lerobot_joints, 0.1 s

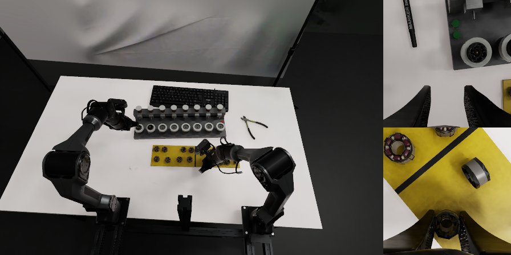R joints 37 104 -41 18 17 -32, 247 -90 22, 17 25 -95, 78 -62 -3, 25. L joints 0 92 -61 -2 50 3, 339 301 139, 25 -1 -97, -4 -100 0, 33. Camera -131 -20 983, 50 1 -86, 6 -100 2
{"right_j1.pos": 37.1, "right_j2.pos": 104.2, "right_j3.pos": -41.4, "right_j4.pos": 17.7, "right_j5.pos": 17.1, "right_j6.pos": -31.5, "right_grip.pos": 25, "left_j1.pos": -0.4, "left_j2.pos": 92.4, "left_j3.pos": -60.5, "left_j4.pos": -2.3, "left_j5.pos": 50.2, "left_j6.pos": 3.3, "left_grip.pos": 34}

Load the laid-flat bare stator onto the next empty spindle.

{"right_j1.pos": 37.3, "right_j2.pos": 99.5, "right_j3.pos": -43.7, "right_j4.pos": 12.7, "right_j5.pos": 23.9, "right_j6.pos": -26.0, "right_grip.pos": 12, "left_j1.pos": -0.4, "left_j2.pos": 92.4, "left_j3.pos": -60.5, "left_j4.pos": -2.3, "left_j5.pos": 50.2, "left_j6.pos": 3.3, "left_grip.pos": 33}
